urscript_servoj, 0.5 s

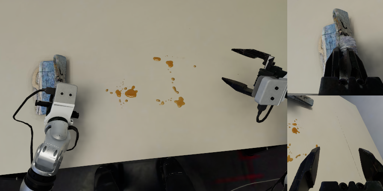R joints -46 -77 4 13 41 3 72, 334 -188 287, 53 78 -33, 76 -27 60, 60. L joints -25 47 -5 -25 -41 68 22, 364 236 84, 85 15 -50, -8 -91 -41, 9. Camera 96 14 905, 28 -2 -96, -6 -100 0
servoj([-0.8028, -1.3484, 0.0745, 0.2356, 0.7127, 0.0459, 1.2615]) # right
rq_move(71) # right
servoj([-0.4324, 0.8152, -0.0843, -0.4287, -0.7152, 1.1821, 0.3755]) # left
rq_move(228) # left

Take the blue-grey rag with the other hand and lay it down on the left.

rq_move(72) # right
servoj([-0.5775, 0.7624, -0.6070, -0.3794, -0.4206, 1.2760, 0.5986]) # left
rq_move(255) # left
